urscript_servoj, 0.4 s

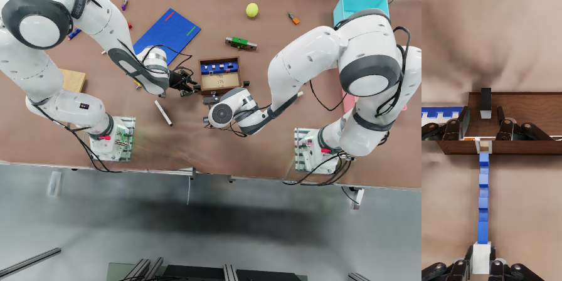R joints 57 25 25 -131 -53 148 118, 86 -7 22, 25 4 -97, 16 -99 0, 20. L joints -7 15 -43 -149 -148 154 -2, 248 112 52, 13 -71 -69, 98 18 0, 38. Camera -246 9 1035, 22 1 -98, 6 -100 0
servoj([0.9898, 0.4296, 0.4391, -2.2795, -0.9245, 2.5853, 2.0523]) # right
rq_move(195) # right
servoj([-0.1224, 0.2560, -0.7562, -2.6072, -2.5757, 2.6915, -0.0375]) # left
rq_move(142) # left

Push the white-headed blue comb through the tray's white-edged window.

rq_move(254) # right
servoj([-0.1344, 0.3169, -0.7292, -2.5673, -2.5815, 2.7219, 0.0231]) # left
rq_move(140) # left
